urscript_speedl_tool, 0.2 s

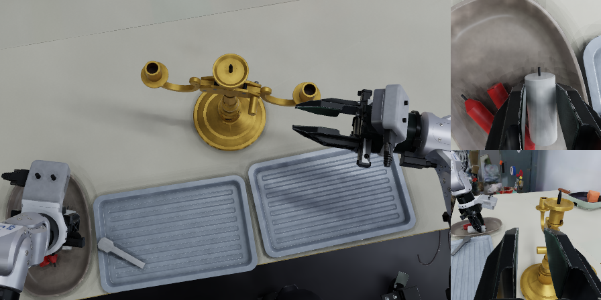R 92 625 185, -99 0 15, 15 1 99, 22. L -231 804 85, 3 97 25, 99 0 -11, 24. Camera 822, 0 97 23, 100 0 0

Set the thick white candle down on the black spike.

speedl(in_tool([0.000, 0.000, 0.000, 0.00, 0.00, 0.00]), a=5) # right
rq_move(184) # right
speedl(in_tool([0.000, 0.003, -0.005, -0.05, 0.00, -0.03]), a=5) # left
rq_move(219) # left
